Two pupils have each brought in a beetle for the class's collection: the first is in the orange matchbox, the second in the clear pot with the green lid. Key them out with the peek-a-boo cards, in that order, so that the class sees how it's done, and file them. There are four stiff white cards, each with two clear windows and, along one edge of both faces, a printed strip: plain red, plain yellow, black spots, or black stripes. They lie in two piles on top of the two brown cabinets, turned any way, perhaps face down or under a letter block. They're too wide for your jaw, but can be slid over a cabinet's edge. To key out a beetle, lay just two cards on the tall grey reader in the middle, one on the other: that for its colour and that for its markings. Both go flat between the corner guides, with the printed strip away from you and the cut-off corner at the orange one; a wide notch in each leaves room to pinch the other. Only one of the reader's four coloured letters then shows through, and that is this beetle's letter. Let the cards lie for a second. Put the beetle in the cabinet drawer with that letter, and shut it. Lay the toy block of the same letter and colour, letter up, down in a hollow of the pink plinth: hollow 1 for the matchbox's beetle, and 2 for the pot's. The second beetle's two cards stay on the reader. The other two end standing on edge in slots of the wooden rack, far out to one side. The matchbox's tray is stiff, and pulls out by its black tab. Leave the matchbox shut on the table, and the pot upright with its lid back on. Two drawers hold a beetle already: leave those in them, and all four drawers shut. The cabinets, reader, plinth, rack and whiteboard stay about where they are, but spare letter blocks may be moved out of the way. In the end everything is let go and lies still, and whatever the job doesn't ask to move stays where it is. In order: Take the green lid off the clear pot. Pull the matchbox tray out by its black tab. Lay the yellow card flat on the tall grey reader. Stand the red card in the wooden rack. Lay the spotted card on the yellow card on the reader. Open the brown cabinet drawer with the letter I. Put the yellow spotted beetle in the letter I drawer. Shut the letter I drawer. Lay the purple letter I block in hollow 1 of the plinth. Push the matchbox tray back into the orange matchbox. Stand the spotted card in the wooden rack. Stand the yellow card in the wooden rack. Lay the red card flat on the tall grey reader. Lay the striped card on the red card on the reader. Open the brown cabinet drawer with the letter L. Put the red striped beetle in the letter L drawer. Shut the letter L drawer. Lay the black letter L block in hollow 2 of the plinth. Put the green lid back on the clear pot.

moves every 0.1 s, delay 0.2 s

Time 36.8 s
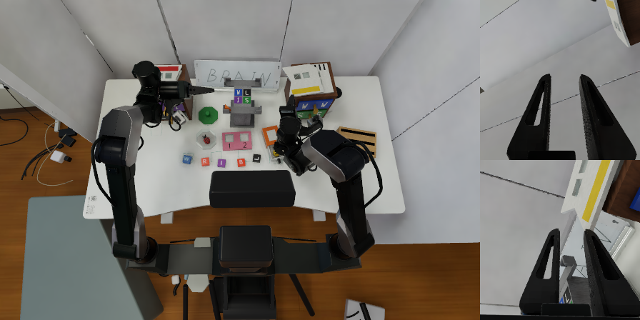C572 R548693370524511596527595482025 L482673365600499499501587550029

R494513507505509514500
R498514514505510512500
R501514519505509510500
R504511521502505505500
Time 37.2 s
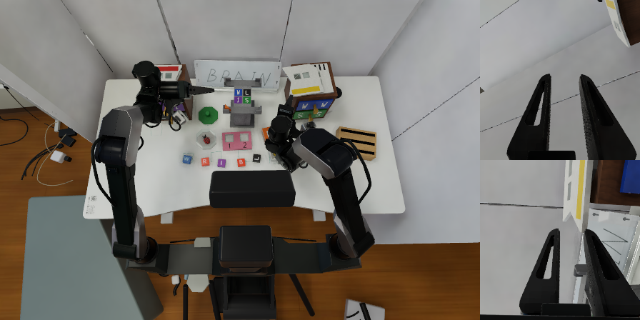C572 R547697372536510593503599488025 L482673365600499499501587550029

R506507520
R508502517
R506499513
R504499511
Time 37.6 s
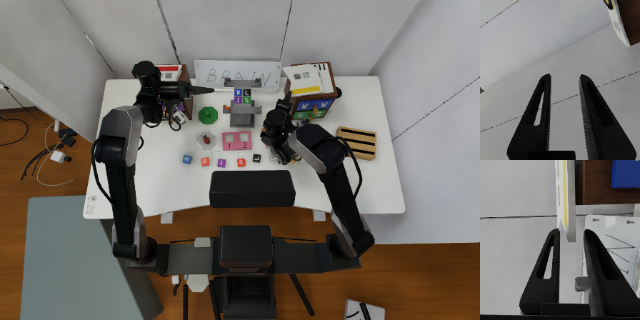C572 R548700379540510591496599490025 L482673365600499499501587550029

R504500509
R504500508
R504500508
R504500509
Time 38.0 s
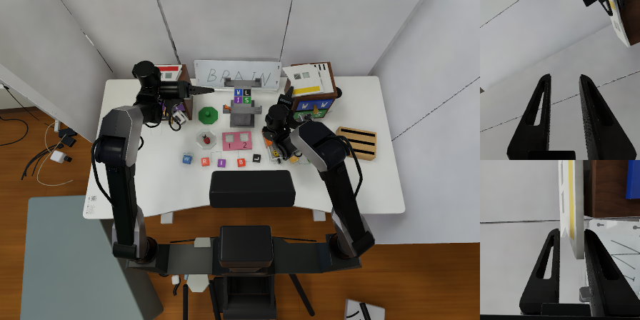C572 R549700383541510591496600491025 L482673365600499499501587550029

R503500508
R502500504
R501500502
hold
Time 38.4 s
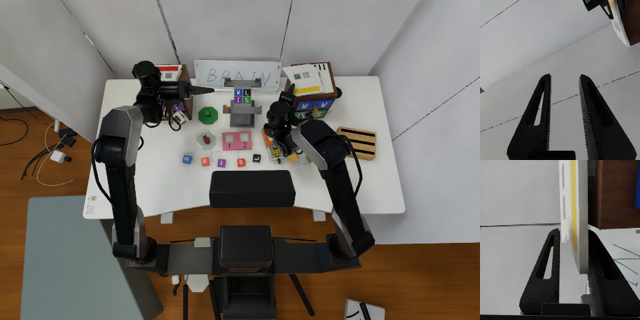C572 R550700385541510591496600491025 L482673365600499499501587550029

hold
hold
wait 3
R500500500500500501475
R500500500500500501475
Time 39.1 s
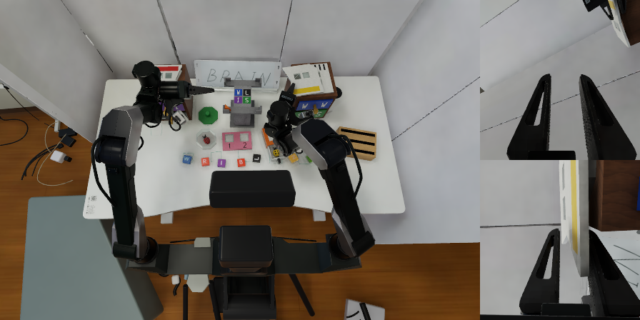C572 R551700385540510591496600491025 L482673365600499499501587550029

R500499500500500500490
R501508499
R500507499
R500507499
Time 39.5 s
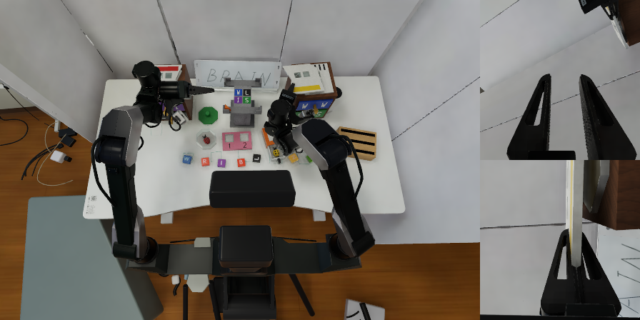C572 R550698386540509591494600493005 L482673365600499499501587550029

R500496498
R499486498
R500480499499494497496
R502476501500489497496
R501477502501485498496
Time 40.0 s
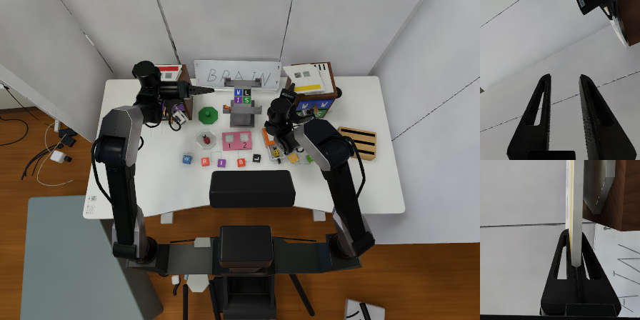C572 R550697385539511591497599489005 L482673365600499499501587550029

R499478502503484498496
R497480501503483498496
R496480500503483498496
R495479499503483497496
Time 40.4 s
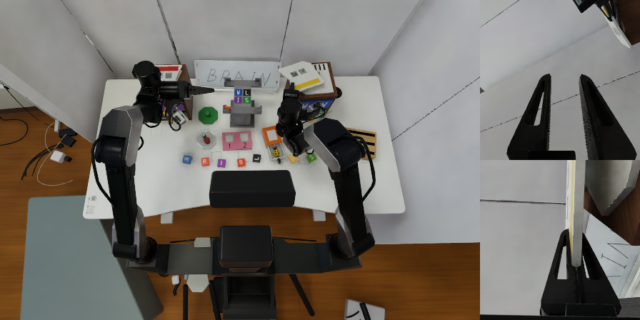C572 R549697386515515598509598483005 L482673365600499499501587550029

R493479498503483496496
R492477497503483496496
R492476497504483497496
R492474496505483497496
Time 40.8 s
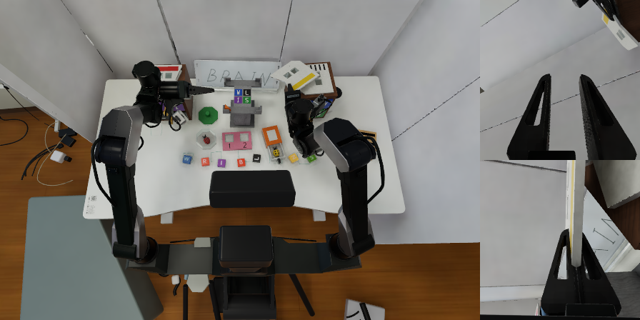C572 R545697384489520597521596482005 L482673365600499499501587550029

R492474495505483497496
R491473493505483497496
R491472492506483497496
R491471490506483498496
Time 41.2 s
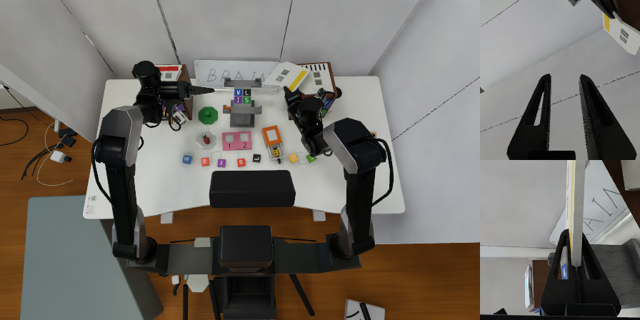C572 R541697381465524591532594487005 L482673365600499499501587550029

R491472489506483499496
R492470488507482499496
R492469487508482499496
R493469486508482499496
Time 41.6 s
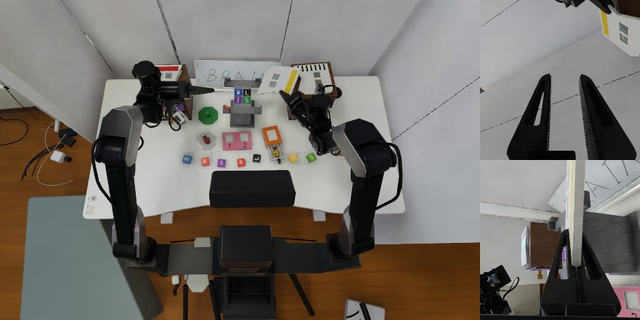C572 R537695376446527580537593494005 L482673365600499499501587550029

R493470485508482499496
R494471485508482500496
R494472485508482500496
R495474485508482499496
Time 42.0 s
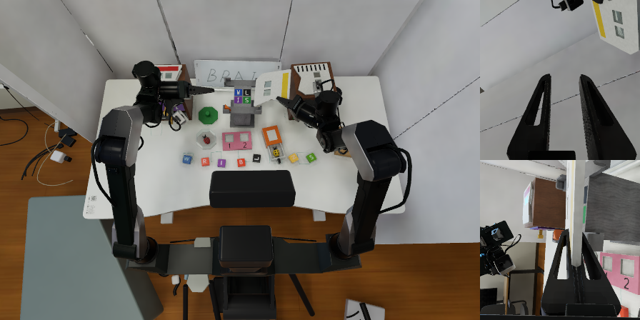C572 R534692367424528559539592507005 L482673365600499499501587550029

R495474485508482499496
R495474485509482500496
R495475485509482501496
R495478486508482501496
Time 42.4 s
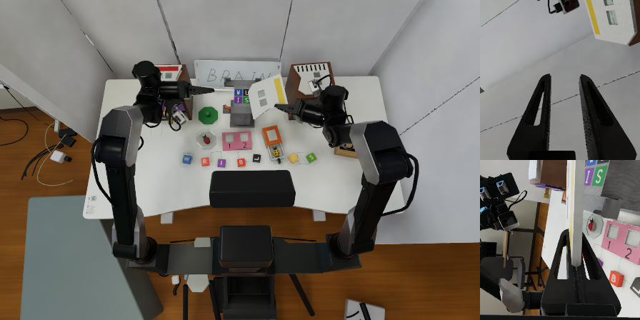C572 R532689358412529537538591519005 L482673365600499499501587550029

R495479486508482502496
R495478487509481503496
R494478488508482504496
R493478491507484504496 L511498490500505499500
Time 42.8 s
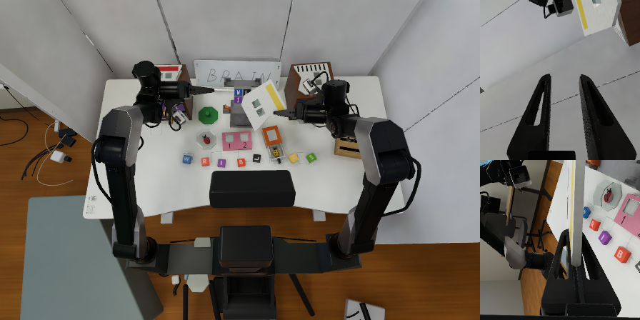C572 R530687351405526516530590531005 L482673365600499499501587550029

R492480493507487504496 L520497482500508499500
R492482495507490504496 L523498480500509499500
R494485496506492503496 L518497484500507499500
R494486497506494503496 L515498490500504500500
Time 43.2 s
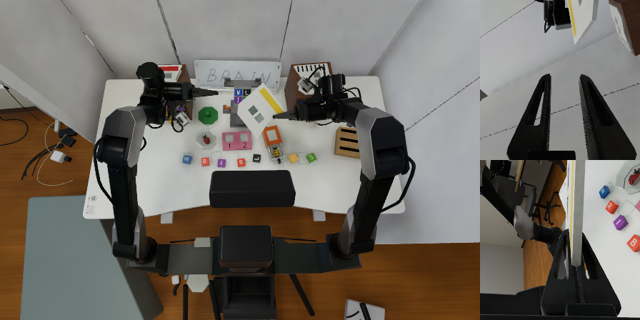C572 R529682346403522496518590540005 L487672360600498491506587549029

R493486497506494503496 L514499493500503500500
R493486497506495502496 L513498494
R494487498505496502496 L511497495
R495488498506496502496 L509498496
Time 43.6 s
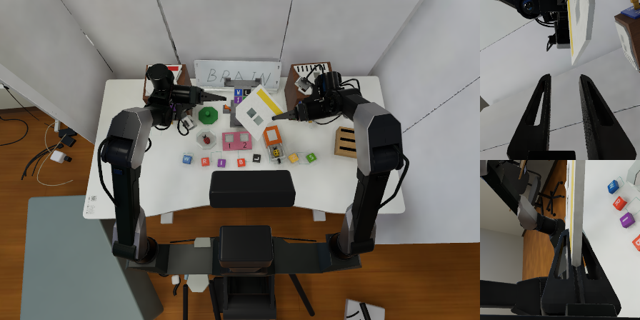C572 R528681344403521489514589542005 L492673357599498486508587548029

R495488498505496503496 L508498497501501500500
R495488499505497503496 L508499497
R495489499505497502496 L508498497501502499500
R495489499506497502496 L506498497
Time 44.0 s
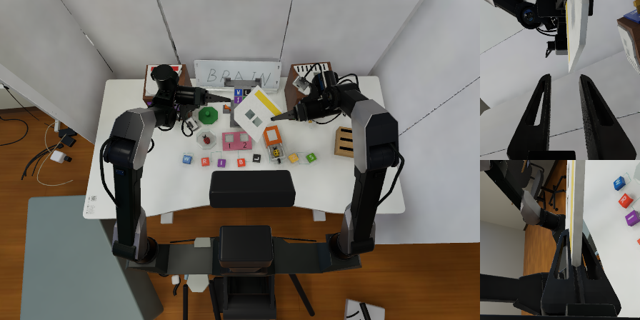C572 R527680343403520486512589544005 L495673356599498486508587548029

R496490500505498502496 L504499499
R497491501505499502496 L502500500
R497490501505499502496
R497490501505499502496
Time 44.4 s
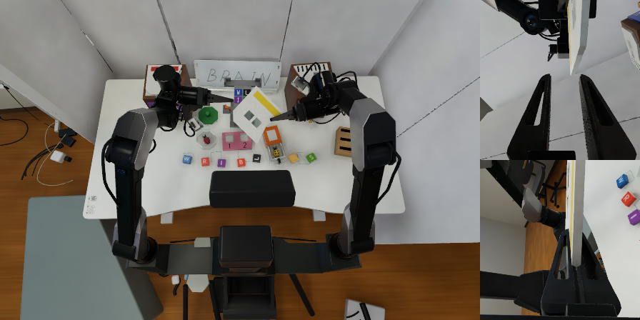C572 R526679342403520484511589545005 L497672355599498485510587549029

R497490501505499502496
R498492500504500502496
R499494500503500501496
R500497499
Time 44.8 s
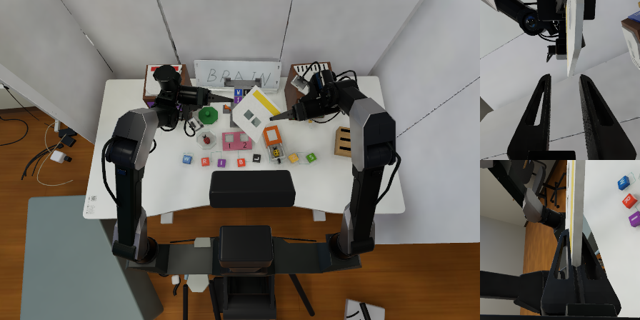C572 R526678342403519484510588547005 L497672355599498485510586549029

hold
hold
hold
L506499502
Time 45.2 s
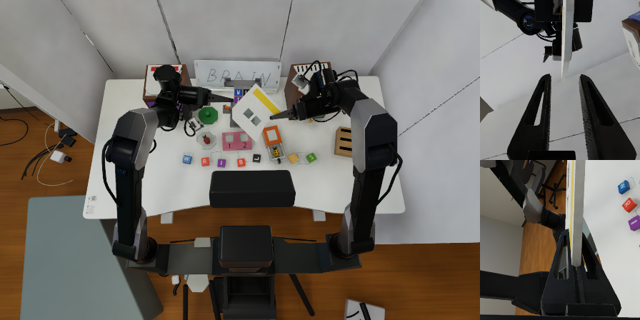C572 R526677342403519485509587549005 L497672355599497484510586549029

L513499503
L518499501
L518501498
L515501497
L509501498
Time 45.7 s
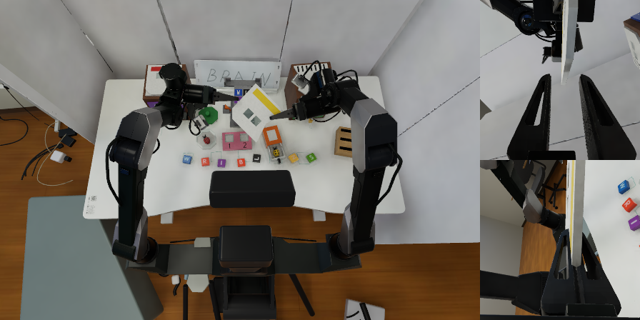C572 R526677342403519485509587548005 L502671356599497484510587548029

L507501499
L507501500
L508500499
L508500499
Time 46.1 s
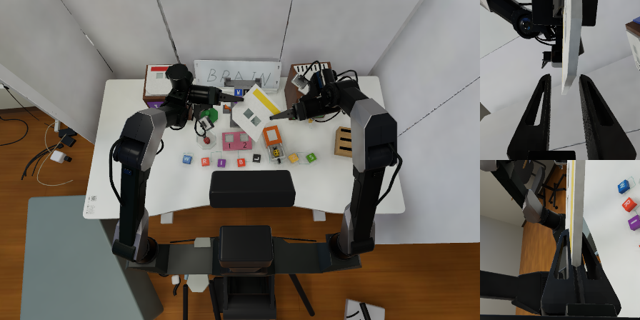C572 R526677342403519485509587548005 L506671355599497484510587548029

L508500499
L508500499
L505501499
hold
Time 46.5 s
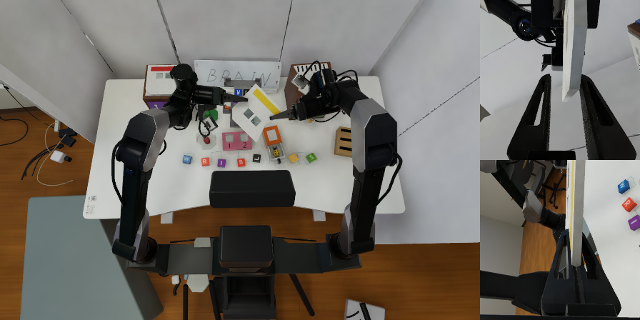C572 R526677342403519485509587548005 L509671354599497484510587548029

hold
hold
hold
hold
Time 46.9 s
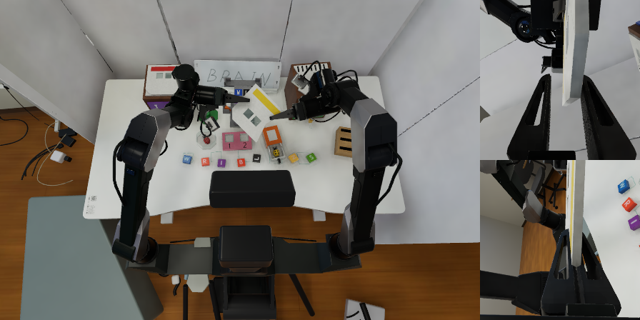C572 R526677342403519485509587548005 L510671354599497484510587548029

hold
L500500500500499500472
L500500500499499500472
L499500500499500500486
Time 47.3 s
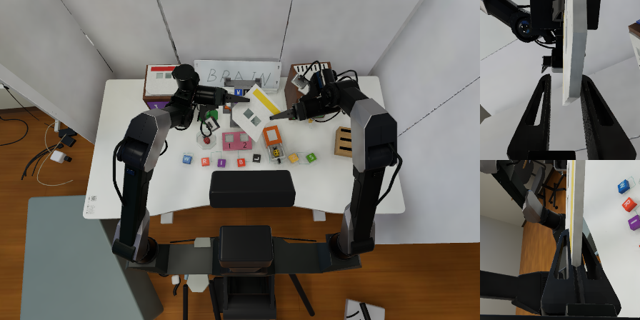C572 R526677342403519485509587548005 L510671354599497484510587549022

hold
hold
hold
hold
hold
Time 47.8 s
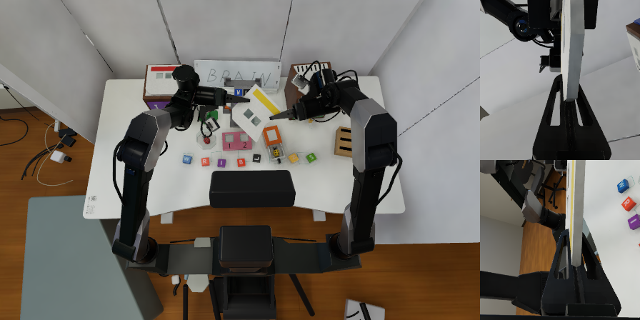C572 R526677342403519485510587548005 L510672355599497485509587548005

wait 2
R500499500500500501524
R500499500500500501524
R500502500501500498516
R500503500
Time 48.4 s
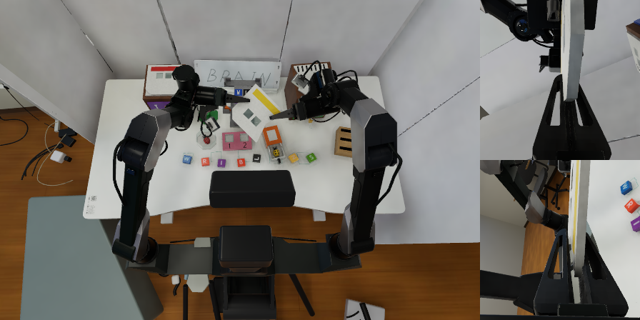C572 R526676342403517484508587548019 L510672355599497485510587548005

hold
hold
hold
R515499500500504502500
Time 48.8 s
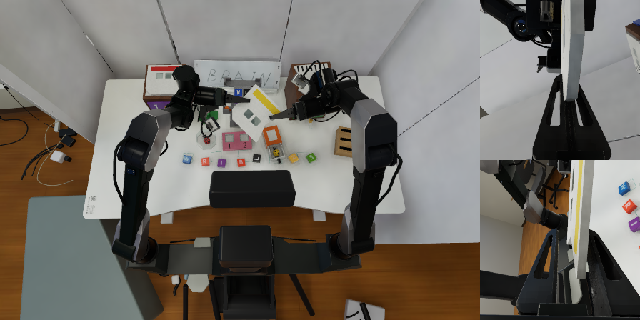C572 R526676342403518485509587549028 L510672355599497485509587548005

R530497501500507503500
R528497501500506502500
R528496502500507503500 L497502505498496500496
R532497502500508504500 L495506511496493500496
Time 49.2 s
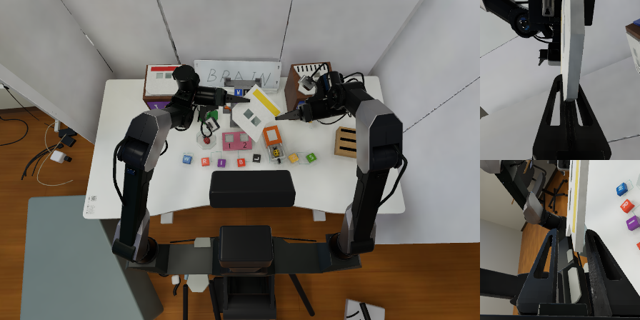C572 R532676342402517489509586550028 L510672355599497485509587548005

R526499501499506502500 L496507508497495501496
R512500502498503501500 L493511514494492501496
R502501502 L490514522490487500496
L487517525489484499496
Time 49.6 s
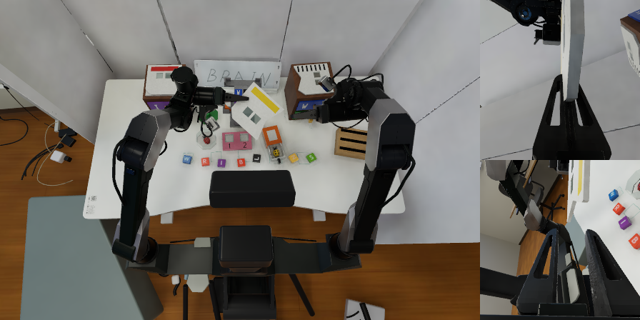C572 R542675342401513497510586549028 L509673358600497494505590544005

L487520524489484499496
L488520523489485499496
L488518523489485498496
L488518522489485497496
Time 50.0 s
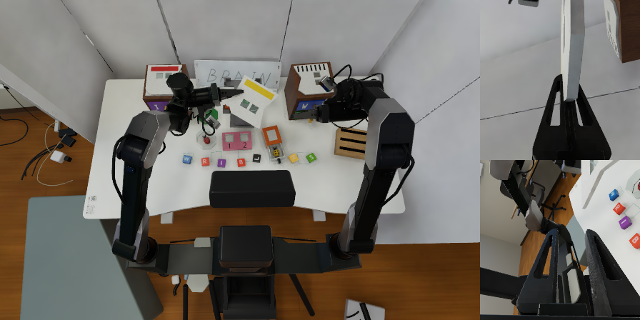C572 R542675342401513497510587549028 L504678367599496514499595532005

L488520521489485497496
L488521520489486497496
L488521520490486497496
L493514512494491499496
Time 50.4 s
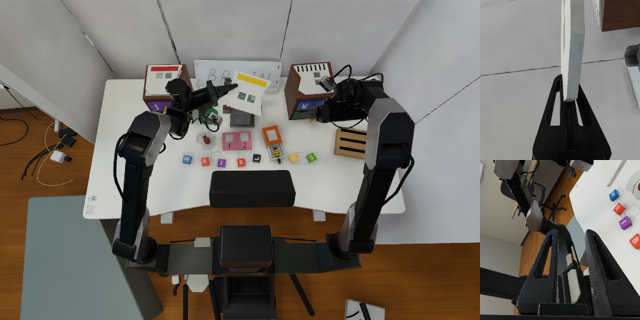C572 R542675343401513497510587549028 L500684376593496536498599517005

L495514509494493499496
L495513510494492498496
L495515510494492498496
L497512506495494499496
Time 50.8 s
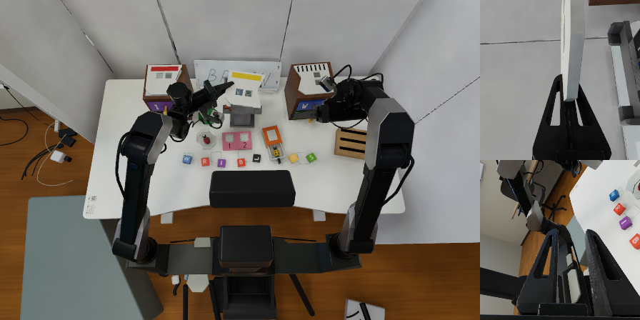C572 R542675343401513497510587549028 L497689382587498550499600507005

L499511503497497500496
L500509501499498499496
L500510501
L500511501498499500496
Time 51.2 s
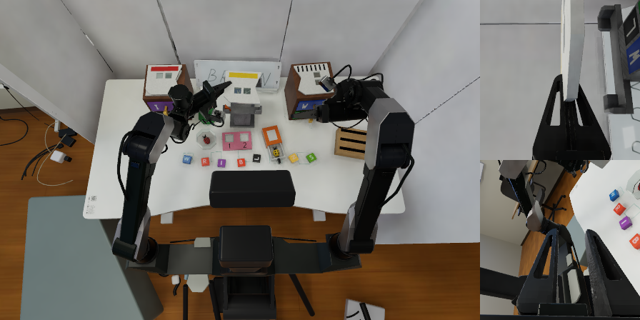C572 R542675343401513497510587549028 L495693385583500556499600502005

L500511501
L500509501498498499496
L500506501
L501504500
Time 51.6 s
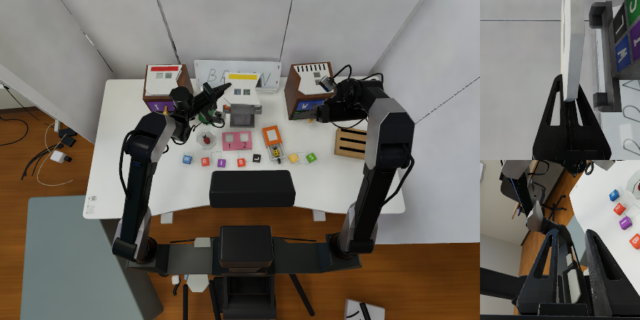C572 R542675343401513497510587549028 L495696385582500558499600500005

L501502499
hold
hold
hold
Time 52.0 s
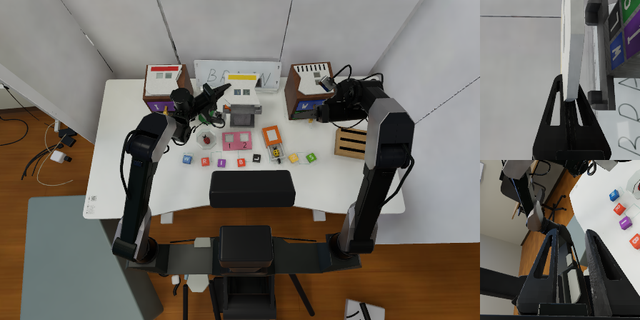C572 R542675343401513497510587549028 L494697386581501559500600499005

hold
hold
hold
hold
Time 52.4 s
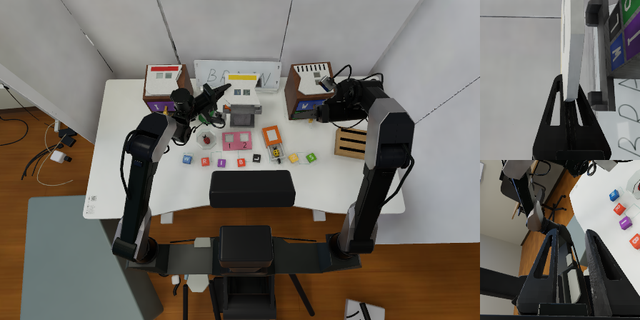C572 R542675343401513497510587549028 L494697386581500559500600499005

hold
L500509501
L499516502501500500496
L499521502
L498517502
L499512502
L499508502
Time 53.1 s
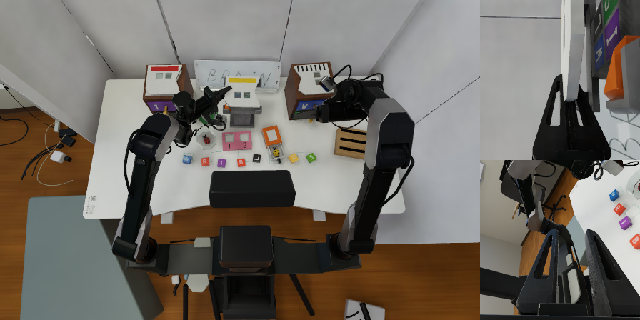C572 R542675343401513497510587549028 L495702386581500559500600500005

L499508501
L499506501
L499506501
L499506501
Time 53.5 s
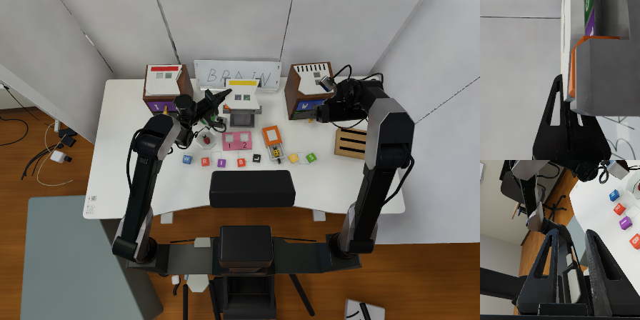C572 R542675343401513497510587549028 L495706386581500559500600500005

L499507502
L499507501
L499504501
L499502501
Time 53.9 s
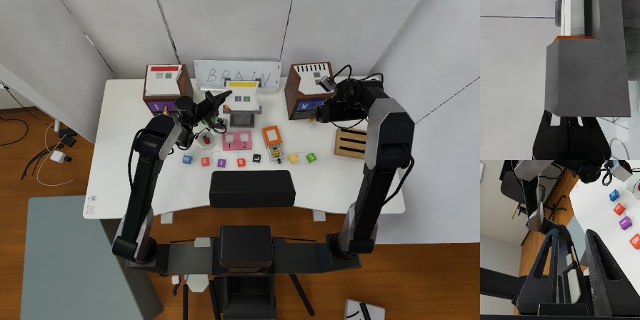C572 R542675343401513497510587549028 L495708386581500559500600500005

L499501501
L499501501
L499501502
L499501501
hold
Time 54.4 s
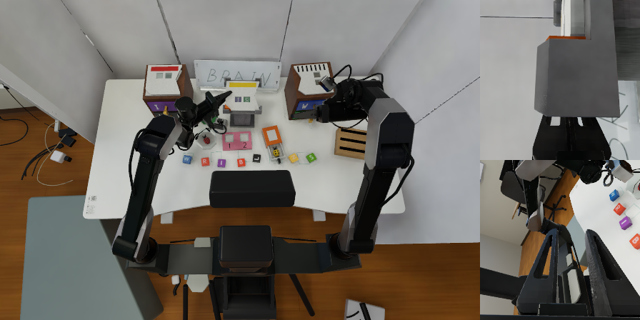C572 R542675343401513497510587549028 L495709386581499559501600500005

hold
L499501500501500501520
L499501500501500501520
L500501500500500500514
hold
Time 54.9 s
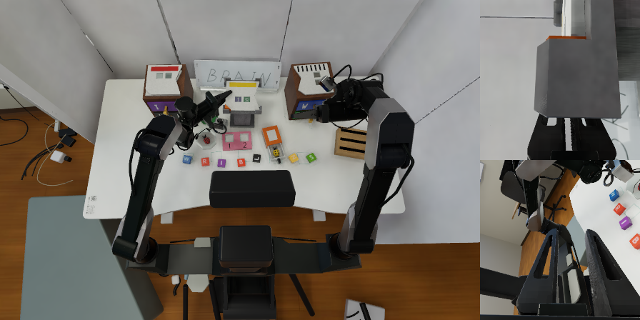C572 R542675343401513497510587549028 L495708386581499559500600501022

hold
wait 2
L492500495
L485499489
L480501486
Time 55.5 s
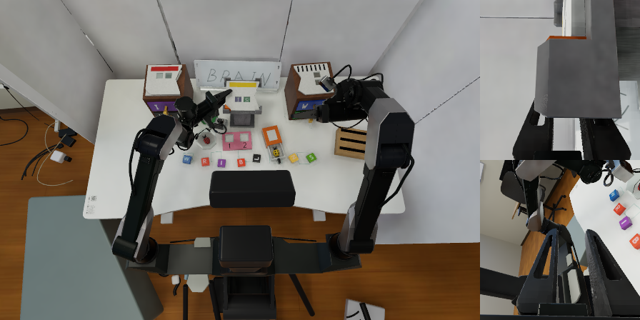C572 R542675343401513497510587549028 L494708385581499558501600501024

L480499486499499500500
L485485495496495500500
L490471505494491501500
L492467512494487501500
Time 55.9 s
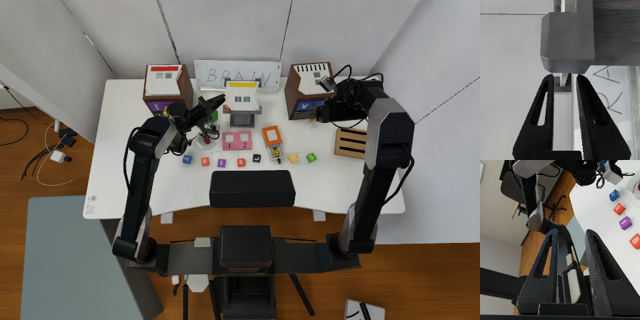C572 R542675343401513497510587549028 L487709381580502560500600498024

L491472513494484501500
L491481511493485502500
L490487510492485502500
L488488510492484502500
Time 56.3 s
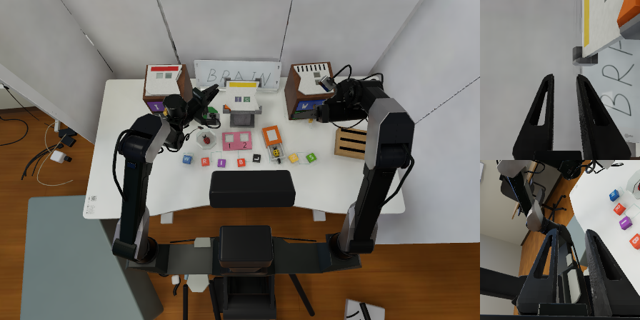C572 R542675343401513497510587549028 L482701386566509574498599490024

L489487509492485502500
L489488508492485502500
L488489508492485502500
L487490506492485501500
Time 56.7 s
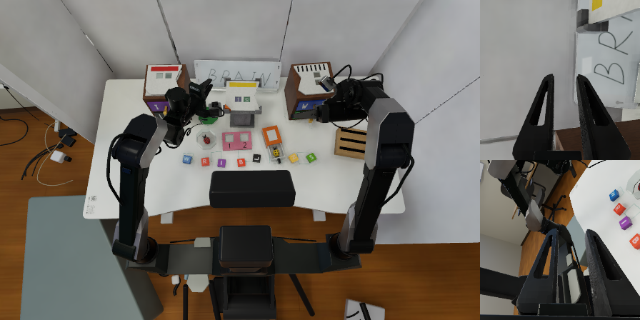C572 R542675343401513497510587549028 L476699391546522586498597476024

L486490506493484501500
L486489505493484502500
L487489505493484502500
L486488504493484502500
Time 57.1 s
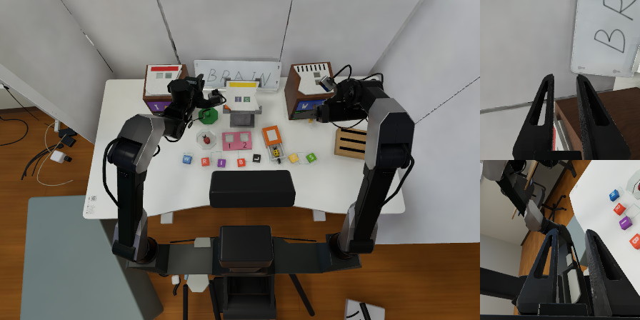C572 R542675343401513497510587549028 L468697394521536591503593463024

L486488503493484502500
L485489502494484502500
L484489501495484502500
L483491500495483503500
